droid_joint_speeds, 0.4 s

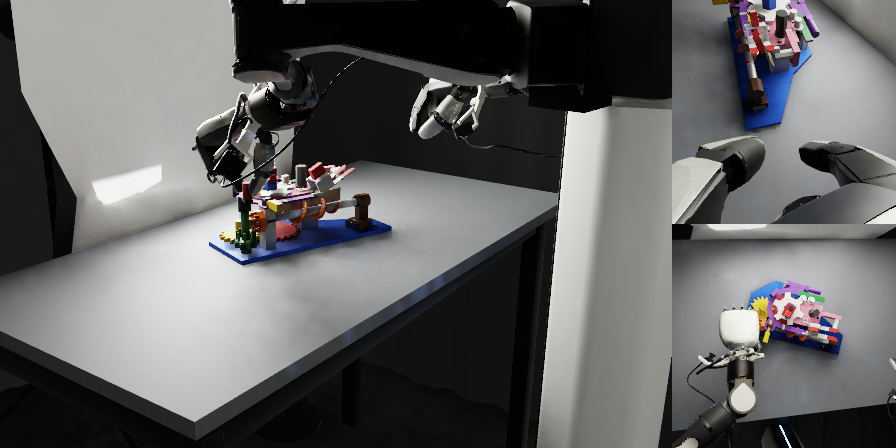R joints -56 -26 29 57 60 -53, 393 -231 187, 36 65 -67, 89 -46 4, 25, tips -12 -97 79, -12 -47 85, -23 -74 14, -41 -74 7, -58 -73 -5. L joints 21 -54 46 79 51 -35, 451 184 135, 7 -34 -94, 98 20 0, 13, tips 13 -90 76, 14 -51 76, 18 -72 14, 35 -73 4, 53 -71 -3. Camera -527 1046 492, 64 -71 -31, -74 -67 0

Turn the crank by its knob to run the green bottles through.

[0.00, 0.00, 0.00, 0.00, 0.00, 0.00, 0.69, 0.000, 0.000, 0.000, 0.000, 0.000, 0.000, 0.000, 0.000, 0.000, 0.000, 0.000, 0.000, 0.000, 0.000, 0.000, -0.02, -0.01, 0.10, -0.03, -0.08, 0.05, 1.00, 0.000, 0.000, 0.000, 0.000, 0.000, 0.000, 0.000, 0.000, 0.000, 0.000, 0.000, 0.000, 0.000, 0.000, 0.000]
